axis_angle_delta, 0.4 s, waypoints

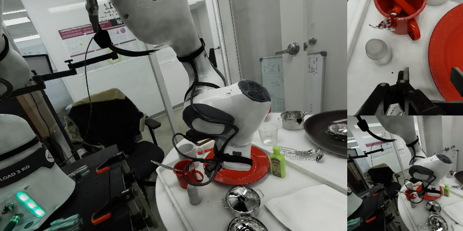R 473 -60 99, -11 49 -86, 98 22 0, 61. Camera 246 -479 507, 29 89 -34, 88 -39 -28

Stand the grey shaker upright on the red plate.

position: -5.8 -0.2 1.1; rotation: 0.28 -0.02 -0.96 8.3; gripper: 6.2
